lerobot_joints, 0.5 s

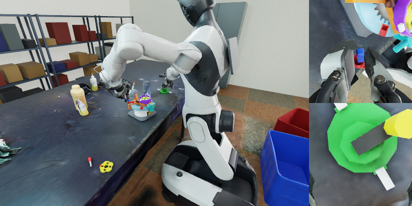R joints 13 -37 -52 -106 76 44 -30, 410 -347 48, 43 -25 -87, -51 -86 0, 120. L joints -41 -35 65 -96 -34 -24 -38, 399 263 199, 4 -51 -86, -50 -75 43, 9. Camera -279 985 684, 46 -75 -47, -85 -53 0
{"right_j1.pos": 13.5, "right_j2.pos": -37.3, "right_j3.pos": -51.9, "right_j4.pos": -106.2, "right_j5.pos": 75.7, "right_j6.pos": 44.0, "right_j7.pos": -29.6, "right_grip.pos": 100, "left_j1.pos": -40.9, "left_j2.pos": -35.3, "left_j3.pos": 64.9, "left_j4.pos": -95.8, "left_j5.pos": -34.3, "left_j6.pos": -24.2, "left_j7.pos": -38.4, "left_grip.pos": 8}

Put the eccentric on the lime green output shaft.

{"right_j1.pos": 13.5, "right_j2.pos": -37.3, "right_j3.pos": -51.9, "right_j4.pos": -106.2, "right_j5.pos": 75.7, "right_j6.pos": 44.0, "right_j7.pos": -29.6, "right_grip.pos": 100, "left_j1.pos": -45.5, "left_j2.pos": -24.0, "left_j3.pos": 64.1, "left_j4.pos": -112.1, "left_j5.pos": -15.1, "left_j6.pos": -20.2, "left_j7.pos": -18.6, "left_grip.pos": 0}
